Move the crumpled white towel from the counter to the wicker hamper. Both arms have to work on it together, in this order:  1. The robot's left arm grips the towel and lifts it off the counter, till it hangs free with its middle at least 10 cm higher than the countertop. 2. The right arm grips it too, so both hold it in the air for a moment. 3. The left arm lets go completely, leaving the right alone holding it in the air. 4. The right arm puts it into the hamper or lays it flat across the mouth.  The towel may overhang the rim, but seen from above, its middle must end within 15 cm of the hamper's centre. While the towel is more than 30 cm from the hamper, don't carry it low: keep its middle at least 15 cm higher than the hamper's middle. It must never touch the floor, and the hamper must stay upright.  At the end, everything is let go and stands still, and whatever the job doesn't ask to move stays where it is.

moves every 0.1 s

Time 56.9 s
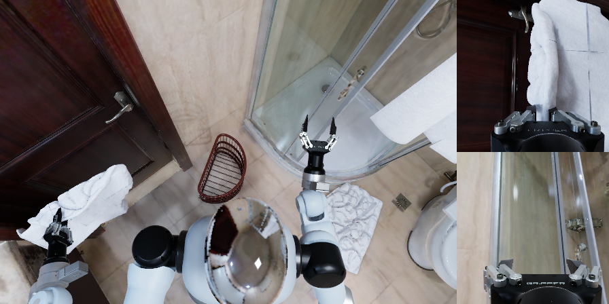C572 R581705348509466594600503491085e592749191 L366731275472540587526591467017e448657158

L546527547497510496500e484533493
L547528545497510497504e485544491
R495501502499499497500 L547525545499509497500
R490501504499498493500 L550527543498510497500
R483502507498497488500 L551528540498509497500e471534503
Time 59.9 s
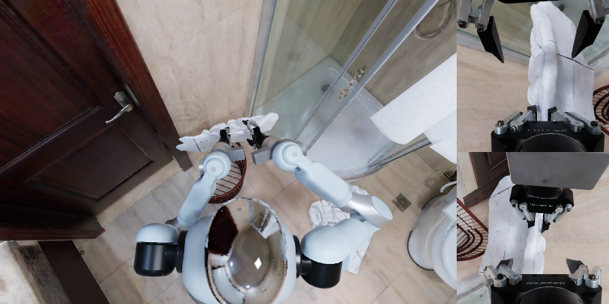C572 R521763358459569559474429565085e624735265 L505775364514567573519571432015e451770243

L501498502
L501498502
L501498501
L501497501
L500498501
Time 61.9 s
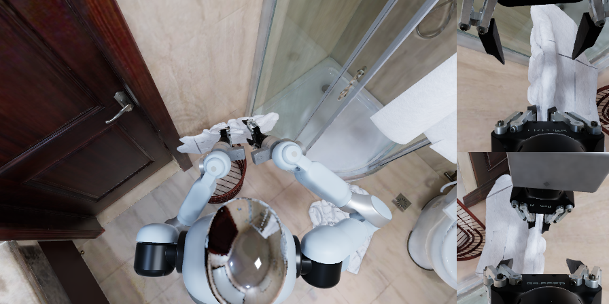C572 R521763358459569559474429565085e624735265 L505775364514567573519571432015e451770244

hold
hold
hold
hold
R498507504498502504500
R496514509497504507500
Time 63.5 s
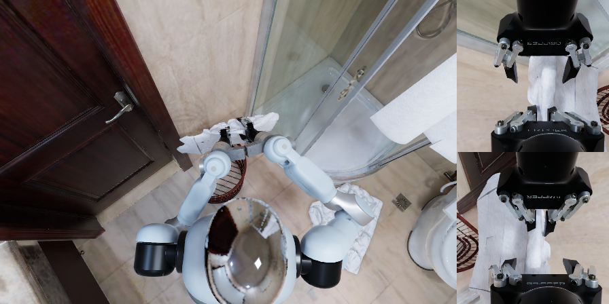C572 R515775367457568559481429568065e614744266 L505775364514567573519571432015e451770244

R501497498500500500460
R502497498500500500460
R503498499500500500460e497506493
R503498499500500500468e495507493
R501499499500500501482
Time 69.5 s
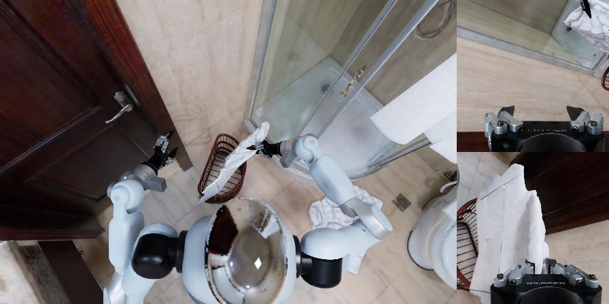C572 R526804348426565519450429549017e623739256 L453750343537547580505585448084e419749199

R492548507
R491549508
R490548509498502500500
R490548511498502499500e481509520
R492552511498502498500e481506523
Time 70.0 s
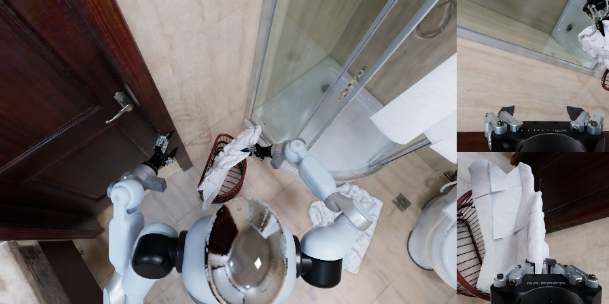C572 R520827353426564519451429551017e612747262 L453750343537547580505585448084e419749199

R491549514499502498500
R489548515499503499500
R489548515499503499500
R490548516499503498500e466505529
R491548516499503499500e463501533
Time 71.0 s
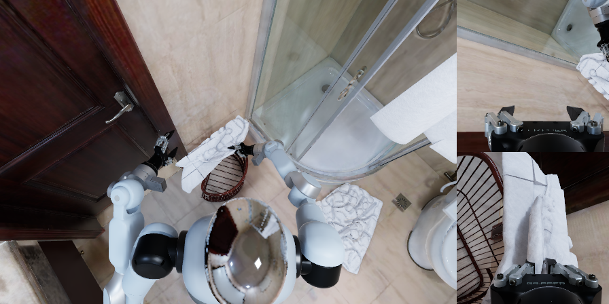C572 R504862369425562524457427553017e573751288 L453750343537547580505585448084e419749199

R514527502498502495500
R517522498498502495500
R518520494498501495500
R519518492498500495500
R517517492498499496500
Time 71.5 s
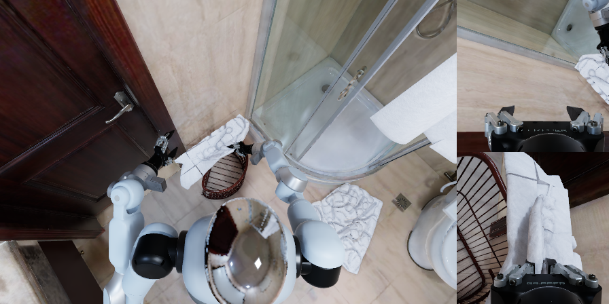C572 R503864371426562526458427554017e562748293 L453750343537547580505585448084e419749199

R517517492498499496500
R517516492498499496500
R517516492498499496500
R516516492498499496500
R516516492498499496500
R517516492498500496500
R516516492498500496500
R516516492498499496500
R516516492498499496500
R516516492498499496500
R500500500500500500500
hold
R503504498
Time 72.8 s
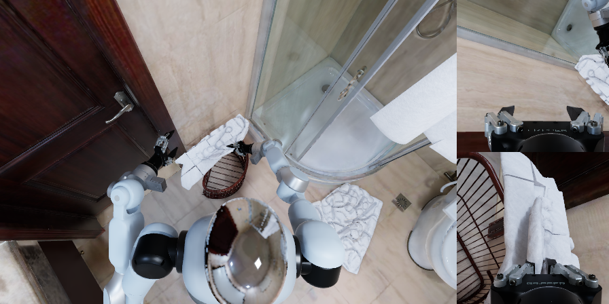C572 R503863371425561526458426553017e563748292 L453750343537547580505585448084e419749199

R505506497
R505506497
R505506497e495499501
R505506498e495499501
R505505498e495499501
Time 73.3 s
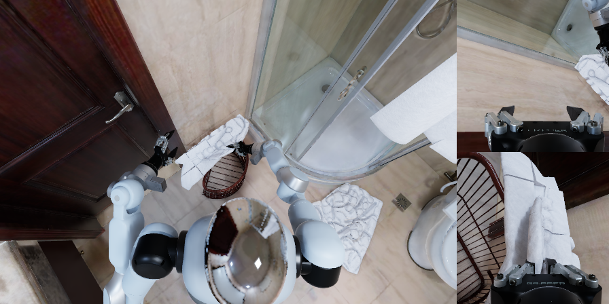C572 R503863371425561526458427554017e563748292 L453750343537547580505585448084e419749199

R504504498
R504504498e495499501
R504504498e495499501
R504504498e495499501
R504504498 L502509498497499499494
R504504498 L503518496494498498494
R504504498 L507534492490497497492
R504504498 L508545490487497497495
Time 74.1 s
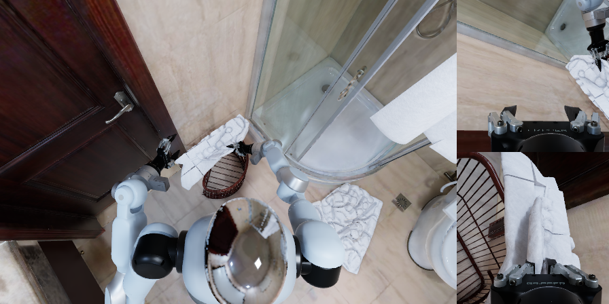C572 R503863371425561526458427553017e563748292 L454759341536554576508580440077e420750199

R504504498 L512557486483497495500
R504504498 L512562485482495495500
R504504498 L514564485482495495500
R504504498 L515563485483496495500e502504506
R504504498 L515563484483496495500e502505506
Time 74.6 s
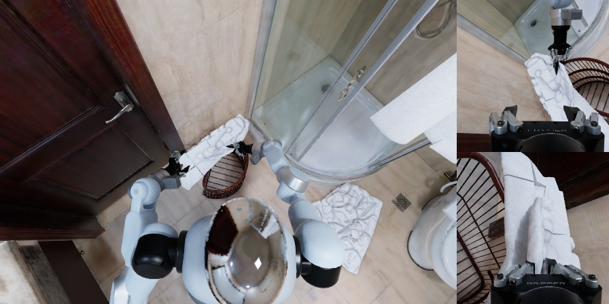C572 R503863371425561526458427553017e563748292 L460791333536572560520557420075e423752200

R504504498 L515564483484497496500
R504504498 L516563483485497496500
R504504498 L516564482485497497500
R504504499 L518563482486497497500
R504504498 L521562483487497497500
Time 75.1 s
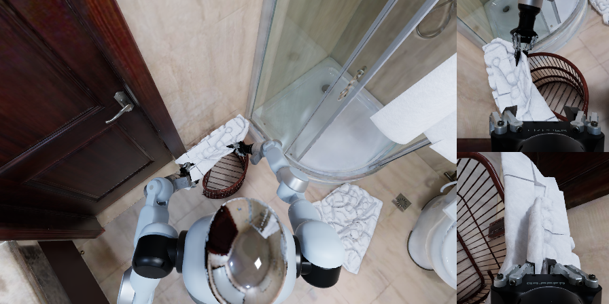C572 R503863371425561526458427554017e563748292 L468823324537583542527533410075e428756204

R504504498 L523562484488497497500
R504504499 L525561485488497497500e508510516
R504504499 L526561485488497497500e506510519
R504504498 L527560485488497497500
R504504499 L530559485489497497500
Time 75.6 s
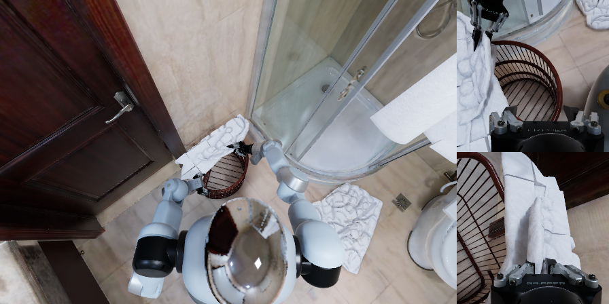C572 R503863371425561526458427554017e563748292 L482853317540588527533513407075e434762211

R504503499 L532559485490497498500
R504503499 L528552487491498498500e507509523
R504504499 L525544488492499498500e500507524
R504504498 L514533492495500500500
R504504498 L513525492496499500500
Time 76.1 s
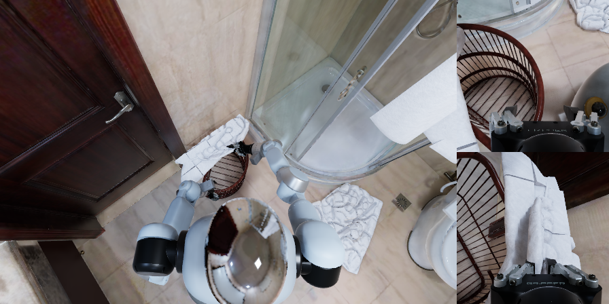C572 R503863371425561526458427554017e563748292 L493875312542589517536501407075e440766221

R504504499 L508512496
R504504499 L503504499e494500505
R504504499 Le492499504
R503503499
R503503499
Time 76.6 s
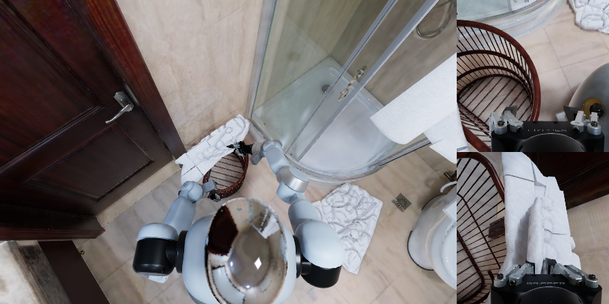C572 R503863371425561526458427554017e563748292 L495877311542589516537500407075e440766222

R504503499
R504503499
R504504499
R504504499
R504504499
R504503499
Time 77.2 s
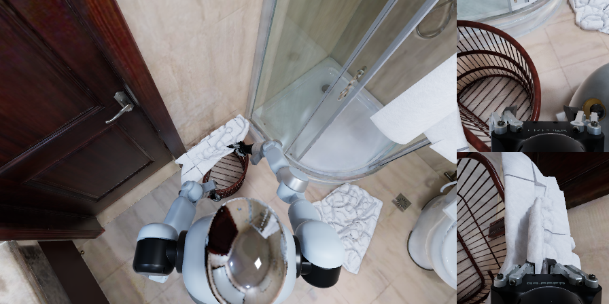C572 R503863371425561526458427554017e563748292 L495877311542589516537500407075e440766223

R504503499
R504503499
R504504499
R504504499
R504504499
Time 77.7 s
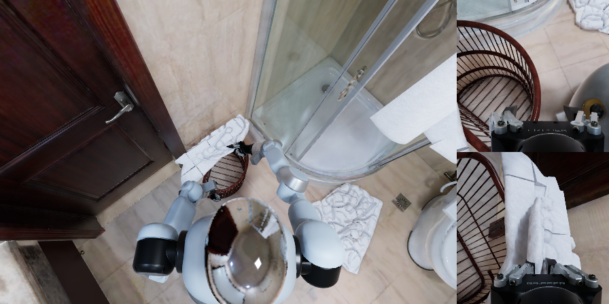C572 R503863371425561526458427554017e563748292 L495877311542589516537500407075e440766223

R503503499
R503503499
R504503499 L501509501
R504503499 L502518501
R504503499 L505526500
R504504499 L505530499500501499500e499503520
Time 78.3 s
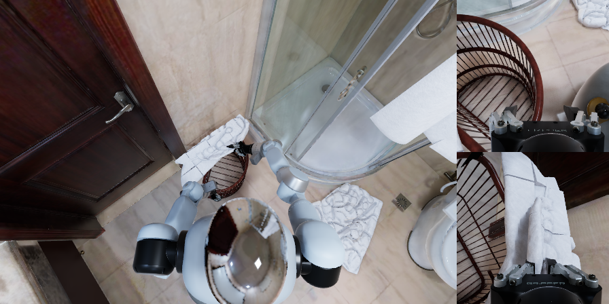C572 R503863371425561526458427554017e563748292 L496884312542589517537500407075e442768227

R504504499 L504532499e497503524
R504503499 L500534498
R503503499 L502527498
R504503499 L504520498
R504503499 L502511499e499500510
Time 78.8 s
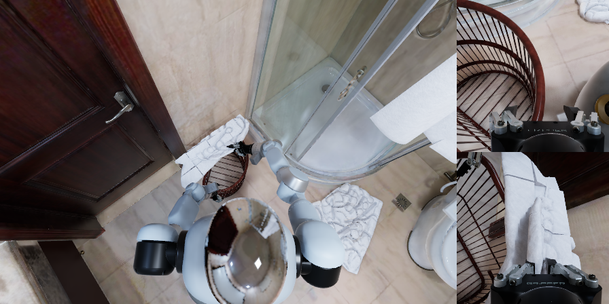C572 R503863371425561526458427554017e563748292 L497897312542589516536500407075e443769236

R504503499 L501504499e495500505
R504504499
R504504499
R503504499
R503503499
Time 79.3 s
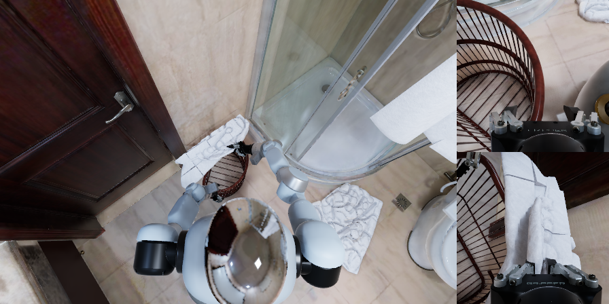C572 R503863371425561526458427554017e563748292 L497897312542589516536500407075e442769237

R504503499
R504503499
R504503499
R504503499
R504503499
R504503499
R504504499
R504504499 L500500500500500500460
R503503499 L500500500500500500460
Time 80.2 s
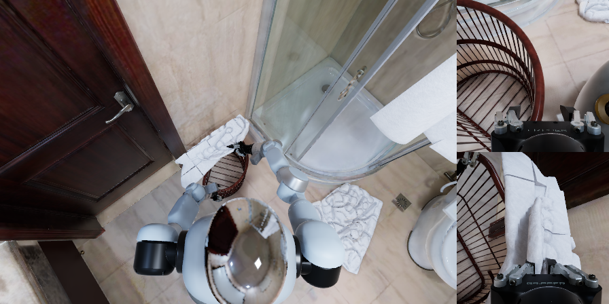C572 R503863371425561526458427554017e563748292 L497897312542589516536500407055e442769237

R503503499 L500500500500500500460
R503503499 L500500500500500500460
R504503499 L501500498500500500466
R504503499 L501501494499500500476
R504503499 L501501494499500500476
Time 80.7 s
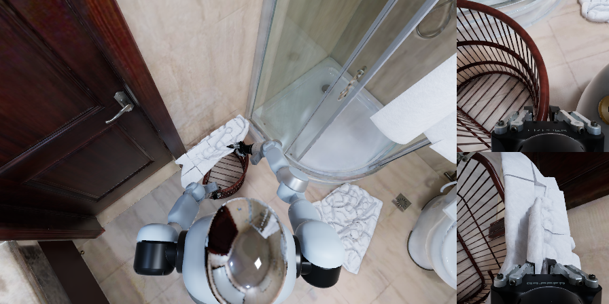C572 R503863371425561526458427554017e563748292 L497897314542589517536501407024e442769237

R504503499 L501501494499501500476
R504503500 L501501494
R504503500 L501501495
R504503500 L500501495
R504503500 L500501495
R504503500 L500501495
R504503500 L500501495
R504503500 L500501495
R504503500 L500501495
R504503500 L500501495
R503503500 L500501495
R503503500 L500501495
R504503500 L500501495
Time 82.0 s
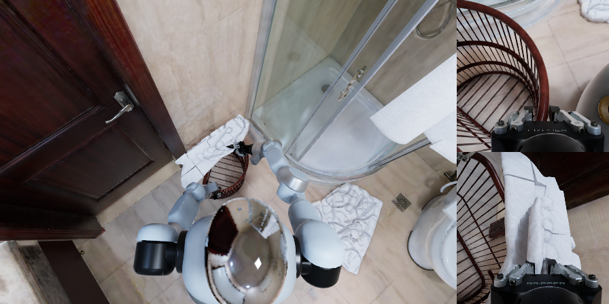C572 R503863371425561526458427554017e564749292 L497897314542589517536501407024e442769237

R504503500 L500501495
R504503500 L500501495
R504499500 L500501495
R504495500 L500501495
R503495496 L499501494
R500496493 L497501493499502499490
R500497488500499501500 L494500492500503500490e485497502
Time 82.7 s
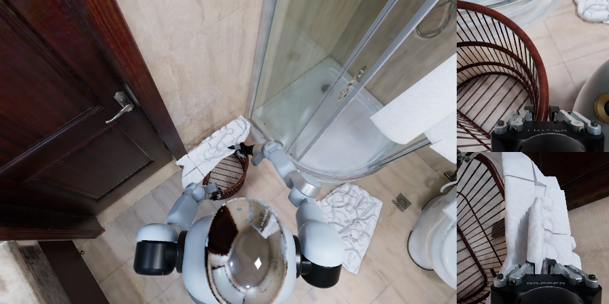C572 R505862368426563525457428554017e576751287 L497897311543589516534500406023e441769237

R501498485e524501491 L491500492500503500490e482496502
R502498482501498500500 L488500493500504501490
R501498477501497499500 L487499493500505501490
R499497475500498501500 L487499493501505501490
R497496475500497502500 L488498494501504500490
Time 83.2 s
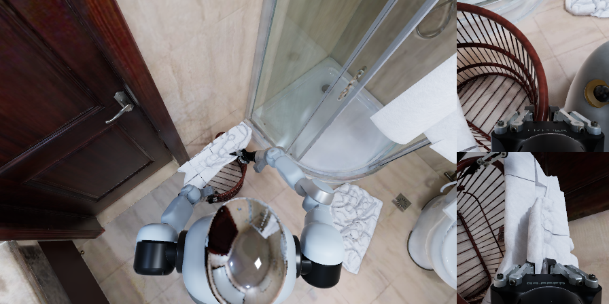C572 R507862358426563524455428553017e588752281 L492897306544589512527499404022e434767237

R498496479 L489498495501504500490
R499496481 L490498497501504500490
R498497484500499501500e514495498 L493498499
R497497488e510494502 L495498501501502500490
R498497495 L497498504e493498504
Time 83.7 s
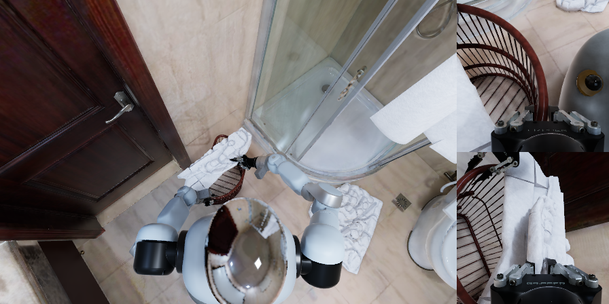C572 R508862351425563523455427552017e595751277 L488897302545589509521499402022e431766236

R498497499 L498498506e494498505
R498498500 L499498507
R498498501 L499498508
R498498501 L499498508
R499498501 L499498508
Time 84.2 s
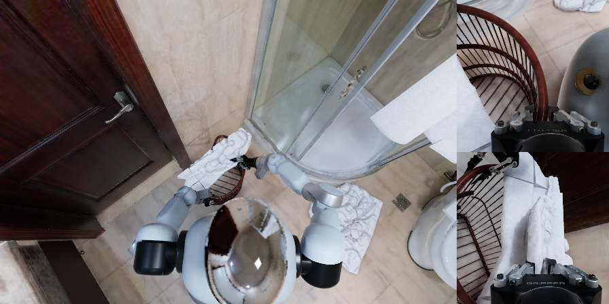C572 R508862350425562522455427552017e595751277 L488897302545589508521499402022e429766236

R499498500 L499498507
L499498507
L499498507
L499498506
L500499504
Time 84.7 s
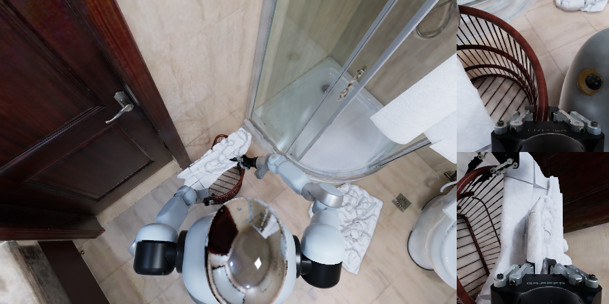C572 R507861351425562523455427552017e595751277 L488896303544589509521499402022e429765237

L500499502
hold
hold
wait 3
R500501500500499500540 L502501501
R500501500500499500540 L503502501
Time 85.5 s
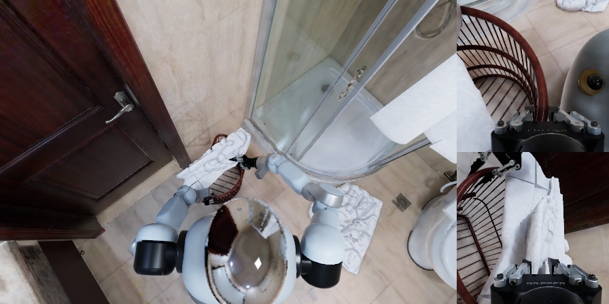C572 R508862350425562522455427552036e596750277 L488896304544589510521500402022e429766237

R502499500500500500540 L504502501
R503496499500500500524 L505503499
R515493496500500500512 L504502498
R525490493e526488497 L503501497
R532482490e536481494 L503502496
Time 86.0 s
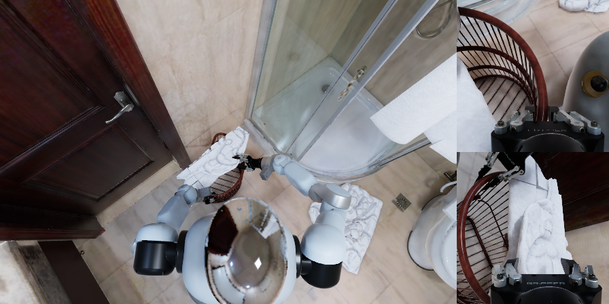C572 R515858348425562522455427552069e603747275 L489897305544589510522501402021e430766238

R534475489 L503502495
R533462490 L502501495
R531454490 L502501495
R522453493 L502501495
R514456496 L502501496
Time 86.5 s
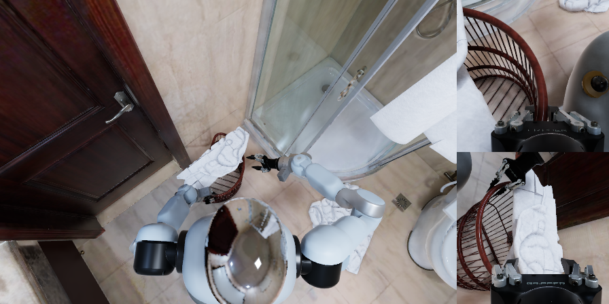C572 R532840343426563522454428552069e623734268 L489897305544589510522501402021e430766238

R506465497 L502501496
R504474499 L502501496
R500486499 L501501497
R500495501 L501501497e497499503
L501501497
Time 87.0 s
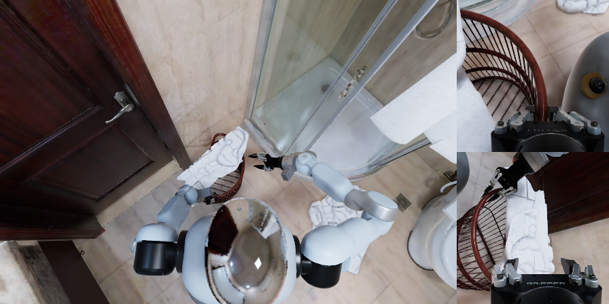C572 R533831342425562522455427552069e629729265 L490897305545589510521500402020e430766238

L498501499
L496501500
L497501500
L497501500
L497501500
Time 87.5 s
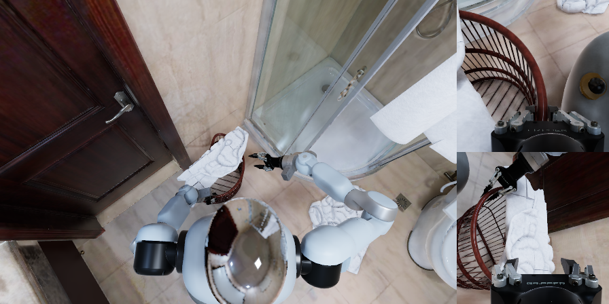C572 R534831342425562522455427552069e629729266 L490897304545589510521500402020e430766238

L497501500
L497501500
L497501500
L498501500
L498501500
L498501500500500500530
L498501500500500500530
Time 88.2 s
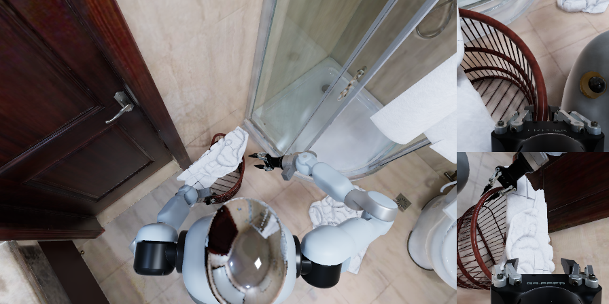C572 R534831343425562522455427551069e629729266 L489897304544589509521500402032e430766238

L500500501500500500526
L507497503500500499509
L507496503
L504497502
L503499500
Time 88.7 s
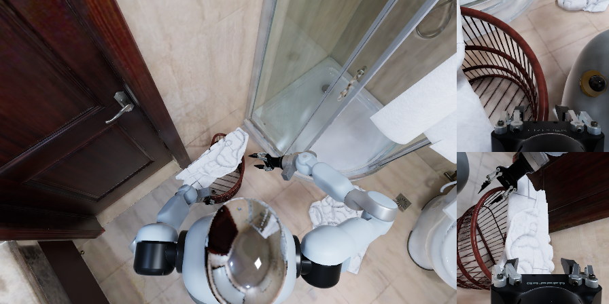C572 R534831343425562522455427551069e629729266 L489897305544589509521500402049e429766238

hold
L500497499
L497494499
L491488498
L487482496
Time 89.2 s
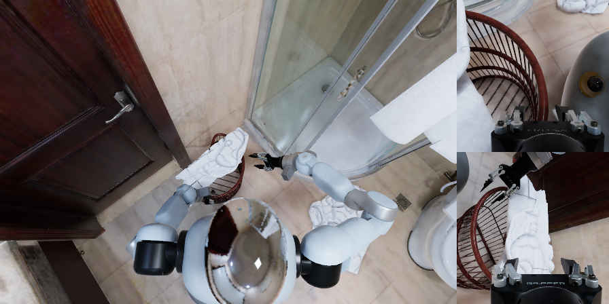C572 R534831343425562522455427551069e629729266 L487893304544589509521499402049e426764236

L485472496
L485465496
L486457496
L488452497
L490449498
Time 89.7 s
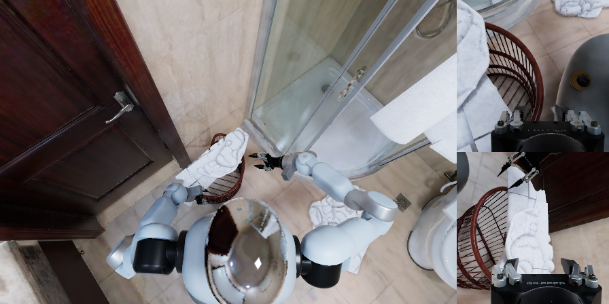C572 R534831343425562522455427551069e629729266 L479874303544589509522499402049e413757228

L492449498
L494455498
L497461498
L499471498
L500478498
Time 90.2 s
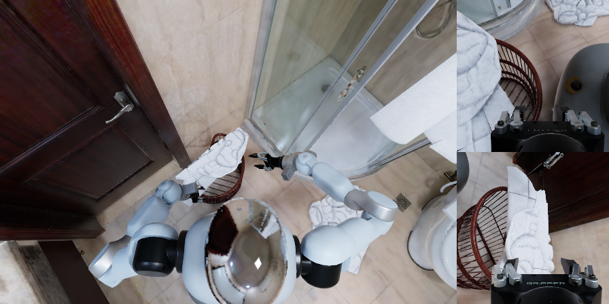C572 R534831343425562522455427551069e629729266 L476855302544589510522500402049e404750223

L500489497
L500497498
L500501497
L499501498
L499501498
L500501498
L500501498
L500500498
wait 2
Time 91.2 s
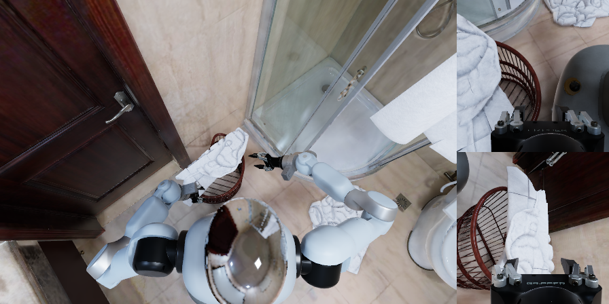C572 R534831343425562522455427551069e629729266 L476853302544589509522500402049e403749222

hold
hold
hold
hold
hold
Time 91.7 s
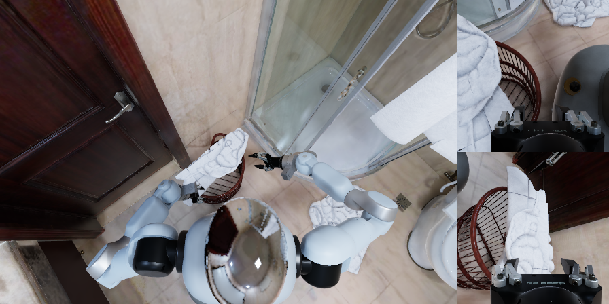C572 R534831343425562522455427551069e629729266 L476853302544589509522500402049e403749222

hold
hold
hold
hold
hold
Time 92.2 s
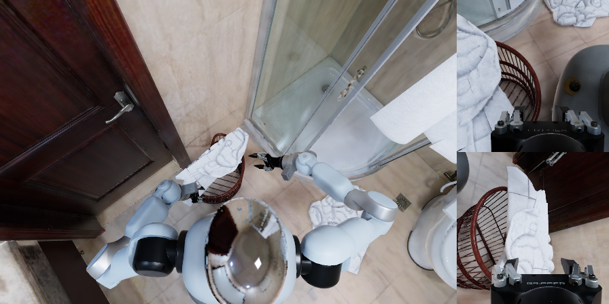C572 R534831343425562522455427551069e629729266 L476853302544589509522500402049e403749222

done
